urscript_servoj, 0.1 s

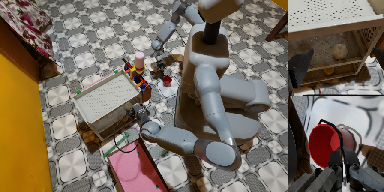R joints -10 28 -82 79 52 -17 -49, 197 -284 88, -34 50 -80, 72 -41 -56, 4. L joints -15 13 80 -119 -57 -1 28, 365 250 398, 50 -67 -56, -80 -60 0, 87. Camera 208 707 1366, 9 -49 -87, -98 -18 0
servoj([-0.1738, 0.4818, -1.4304, 1.3745, 0.9034, -0.2893, -0.8510]) # right
rq_move(245) # right
servoj([-0.2531, 0.2304, 1.3990, -2.0713, -0.9952, -0.0199, 0.4973]) # left
rq_move(37) # left

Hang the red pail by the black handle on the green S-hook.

servoj([-0.1824, 0.3720, -1.4269, 1.5472, 0.8609, -0.2544, -0.6777]) # right
rq_move(255) # right
rq_move(34) # left
